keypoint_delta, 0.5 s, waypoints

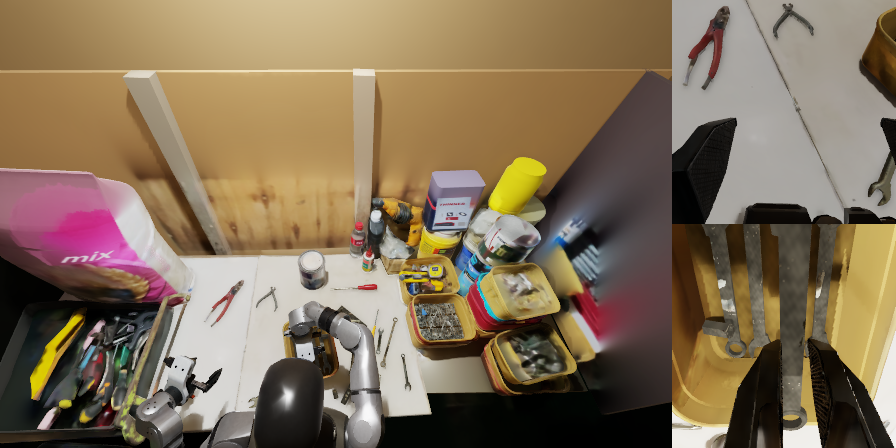R -82 943 311, 0 100 -2, -97 0 -24, 13. L -345 864 221, 30 59 75, 94 -4 -34, 82. Camera 1051, 2 75 66, 100 -2 0

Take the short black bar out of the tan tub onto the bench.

R686499449489500494512500511 L500500500500500500499500500
